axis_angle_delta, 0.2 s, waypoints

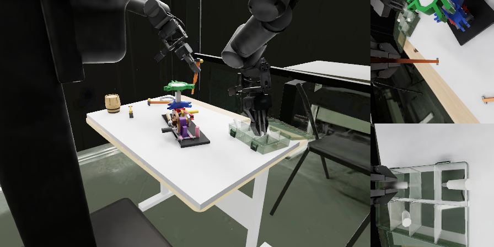R 385 -294 58, -6 -29 -96, 98 -21 0, 14. L 453 108 204, 37 -47 -80, 78 62 0, 8. Camera -279 -695 402, 59 71 -40, 77 -64 0

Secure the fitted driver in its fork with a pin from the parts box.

right position: -0.3 -1.1 2.0; rotation: -0.43 0.22 -0.87 0.9; gripper: 0.0
left position: -2.2 -6.0 -0.3; rotation: -0.97 -0.03 -0.26 0.7; gripper: 0.0
